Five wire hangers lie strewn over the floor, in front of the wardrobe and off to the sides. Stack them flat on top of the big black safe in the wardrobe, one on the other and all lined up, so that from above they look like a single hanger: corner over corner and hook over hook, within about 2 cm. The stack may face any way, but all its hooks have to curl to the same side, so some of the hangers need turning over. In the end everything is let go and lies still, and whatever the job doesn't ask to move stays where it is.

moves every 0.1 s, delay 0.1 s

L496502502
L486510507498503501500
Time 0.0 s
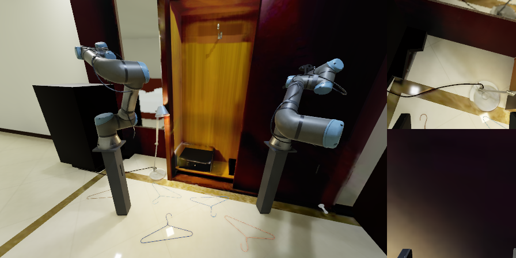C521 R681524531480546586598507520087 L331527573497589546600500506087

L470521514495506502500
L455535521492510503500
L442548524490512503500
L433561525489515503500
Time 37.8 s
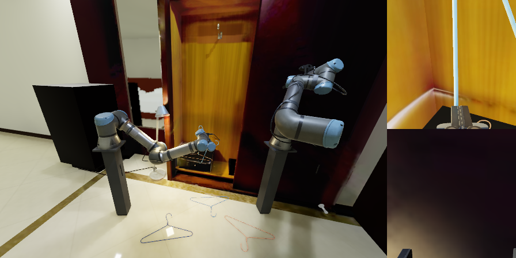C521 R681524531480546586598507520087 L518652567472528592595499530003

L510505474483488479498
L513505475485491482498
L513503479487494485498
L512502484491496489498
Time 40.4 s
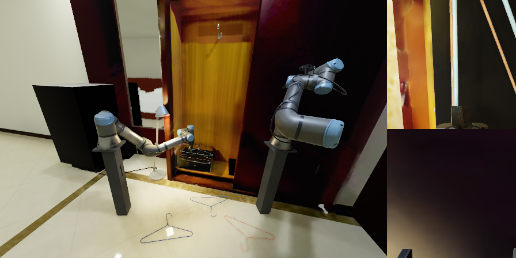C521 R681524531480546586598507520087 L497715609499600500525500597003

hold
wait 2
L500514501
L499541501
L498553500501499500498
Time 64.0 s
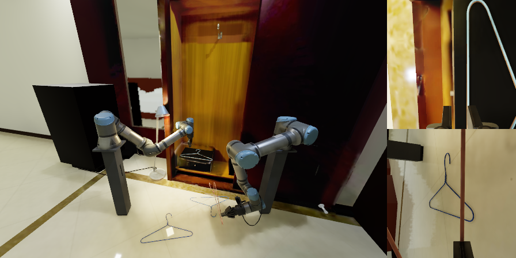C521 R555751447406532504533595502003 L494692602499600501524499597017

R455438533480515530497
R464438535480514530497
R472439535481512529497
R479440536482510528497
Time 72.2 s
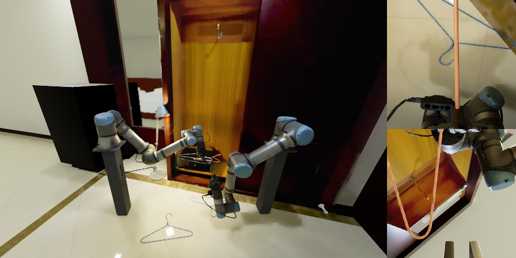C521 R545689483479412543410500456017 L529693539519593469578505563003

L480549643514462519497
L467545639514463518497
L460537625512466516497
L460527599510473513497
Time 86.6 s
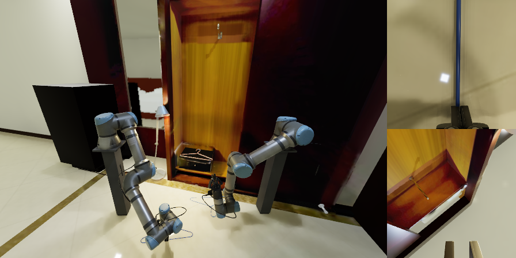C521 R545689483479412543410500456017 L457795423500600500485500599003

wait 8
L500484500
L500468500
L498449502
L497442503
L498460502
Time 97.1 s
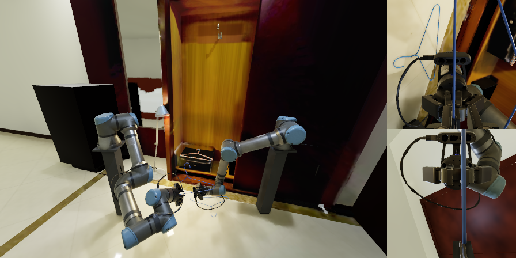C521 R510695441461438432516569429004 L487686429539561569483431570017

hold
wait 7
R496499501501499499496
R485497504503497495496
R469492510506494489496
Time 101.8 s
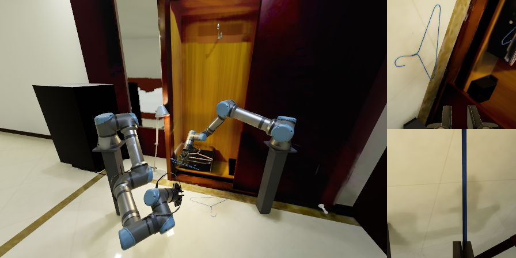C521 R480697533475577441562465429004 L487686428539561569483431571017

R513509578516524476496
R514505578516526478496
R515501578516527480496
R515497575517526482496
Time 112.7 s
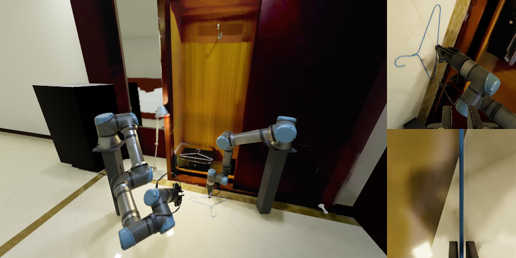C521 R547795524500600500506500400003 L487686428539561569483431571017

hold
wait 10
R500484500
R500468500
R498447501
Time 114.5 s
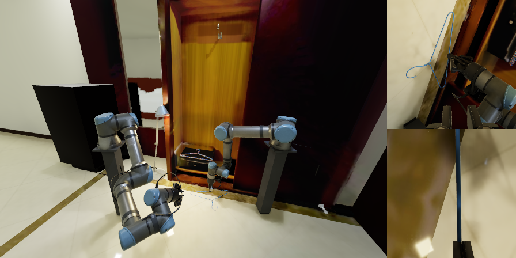C521 R547775524500600500506500400003 L487686428539561569483431571017

hold
hold
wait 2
R493495504500498500497
R475481513500492500497
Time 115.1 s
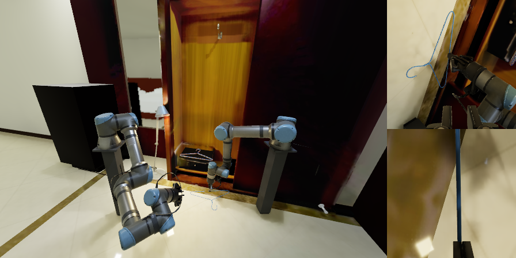C521 R547775524501600500507500400003 L487686428539561569483431571017

R451460524500485500497
R431437534500477500497
R421418537500473499497
R419404537500470499497
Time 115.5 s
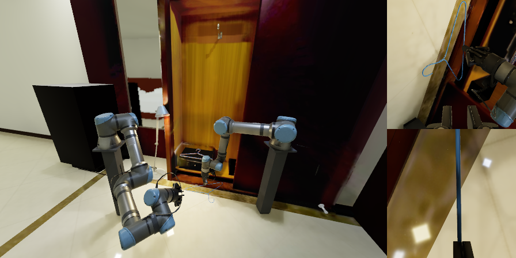C521 R526756535502600500531499405003 L487686428539561569483431571017

R425398532500471499497
R437403526500473500497
R453417518500479500497
R471445510500486500497
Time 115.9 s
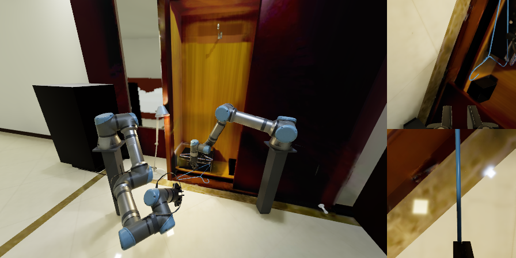C521 R503721545503600500561499421003 L487686428539561569483431571017

R487474504500494500497
R496494501
R499499500
hold
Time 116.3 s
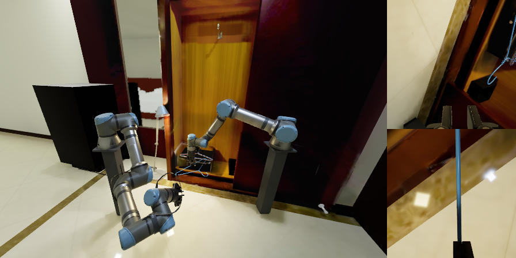C521 R500714546503600500565499424003 L487686428539561569483431571017

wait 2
R499499502500498500497
R499499504500495500497
R500500507500492500497
R501500510500490500497
R501500512500488500497
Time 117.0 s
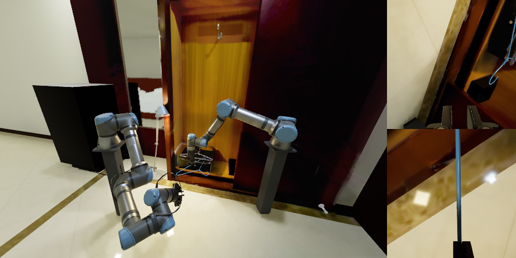C521 R499714548502600501572499430003 L487686428539561569483431571017

R501501514500486500497
R501501516500484500497
R503502518500483499497
R503502519500481499497
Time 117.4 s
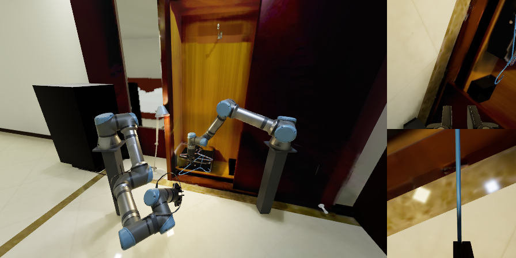C521 R499713553502600502584499446003 L487686428539561569483431571017

R504503520500479499497
R504503521499477499497
R505502523499476499497
R504502524499476499497
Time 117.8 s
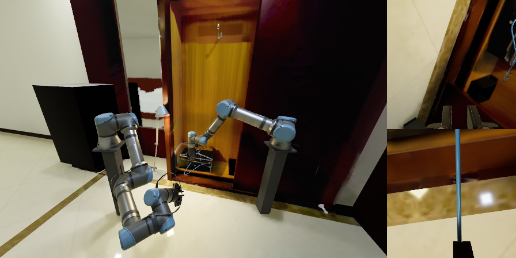C521 R500713561502600502596498471003 L487686428539561569483431571017

R505502524500475500497
R505502525500474500497
R506502526500473499497
R506502526499473499497
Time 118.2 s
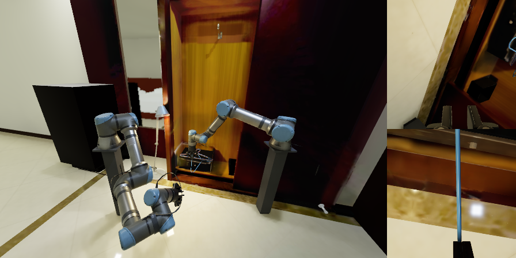C521 R501713570501600502600498504003 L487686428539561569483431571017

R507502526499473499497
R508502525499473500497
R507502525499473500497
R508502525499473499497
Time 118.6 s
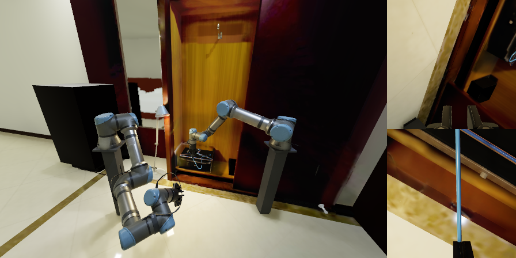C521 R503713580501600502593498538003 L487686428539561569483431571017

R508501525499473499497
R509501524499474499497
R509502523499474500497
R508502522499476500497
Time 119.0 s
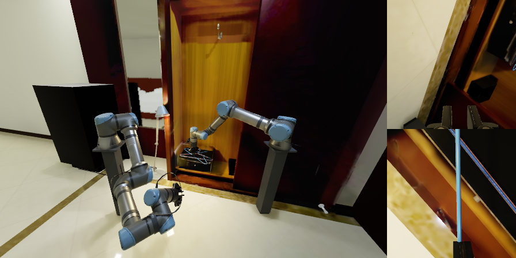C521 R505712589501600502575498566003 L487686428539561569483431571017

R508502521499477500497
R508501520499478500497
R508502518499479500497
R508502517499481500497
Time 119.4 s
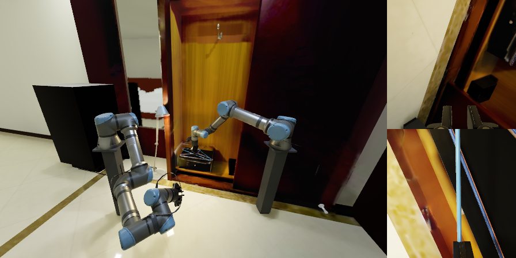C521 R508712597500600501553499585003 L487686428539561569483431571017

R508502516499483500497
R507502514499484500497
R506502511499486500497
R505502509500488500497
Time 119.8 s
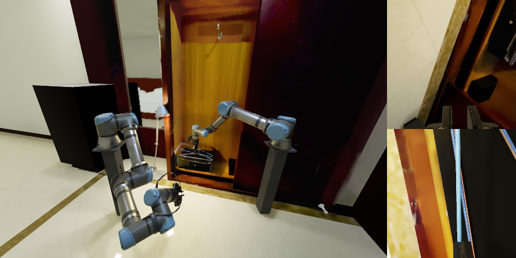C521 R510711602500600500534500594003 L487686428539561569483431571017

R505502507500491500497
R504503506500494499497
R504503503499497499497
R503503501
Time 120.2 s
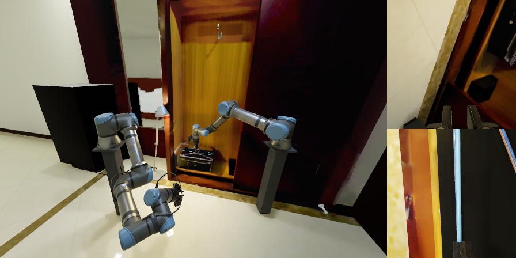C521 R511711604500600500525500597003 L487686428539561569483431571017

R502503500
R502503500
R501502500
R501502499
R501502499
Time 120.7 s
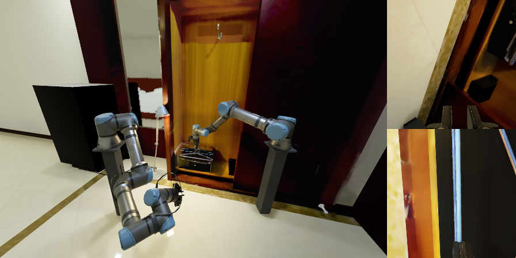C521 R511712605500600500525500597003 L487686428539561569483431571017

hold
hold
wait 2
R500514501
R500540501
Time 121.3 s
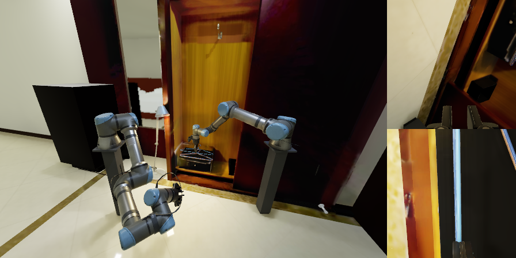C521 R511713604500600500525500597003 L487686428539561569483431571017

R500551501
R500533501
R500510501
hold
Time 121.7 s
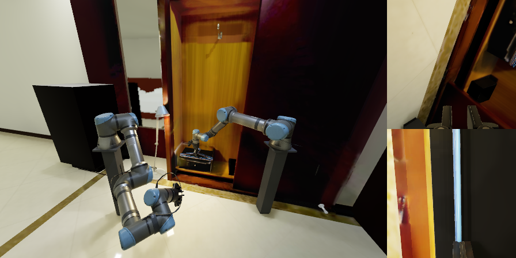C521 R511726605500600499525500597003 L487686428539561569483431571017

hold
hold
R500499500500499500540
R500499500500499500540
R500499500500500500540
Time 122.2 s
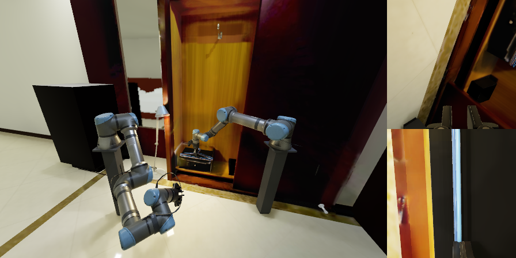C521 R511726605500600499524500597016 L487686428539561569483431571017

R500499500500500500540
R500491500500500500540
R500484500500500500540
R499463499501500500532
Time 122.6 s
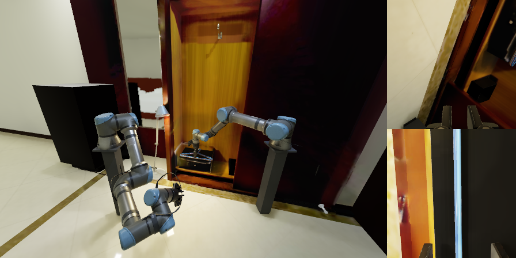C521 R512723604500600499525501597068 L487686428539561569483431571017

R498448497501500500519
R497436492500500500506
R496437489
R497460491
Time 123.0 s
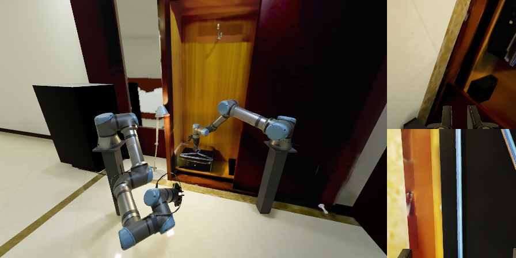C521 R511704602500600499525501597087 L487686428539561569483431571017

R498483496
hold
hold
hold
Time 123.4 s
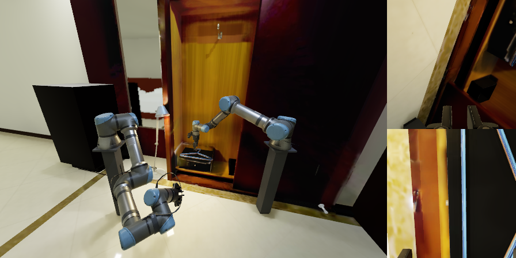C521 R511699602500600499525500597087 L487686428539561569483431571017

hold
hold
hold
hold
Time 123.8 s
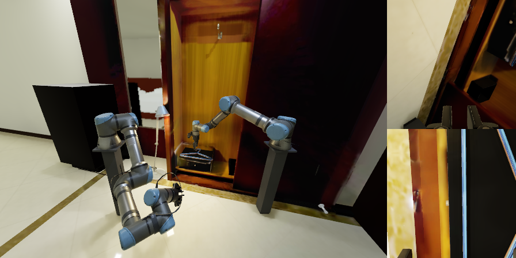C521 R511699601500600499525500597087 L487686428539561569483431571017

hold
hold
hold
hold
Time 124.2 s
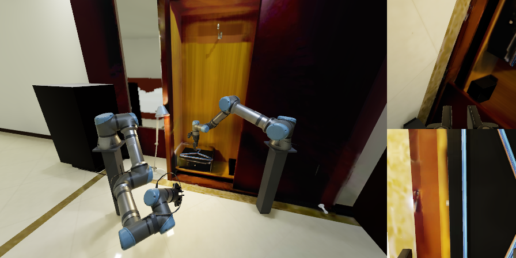C521 R511699601500600499525500597087 L487686428539561569483431571017

hold
hold
hold
hold
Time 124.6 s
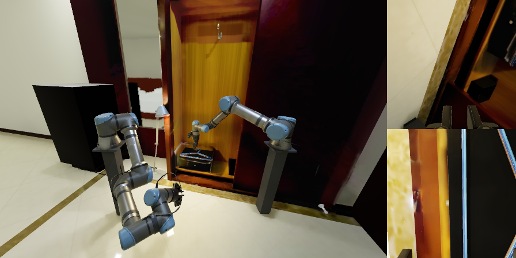C521 R511699601500600499525500597087 L487686428539561569483431571017

done
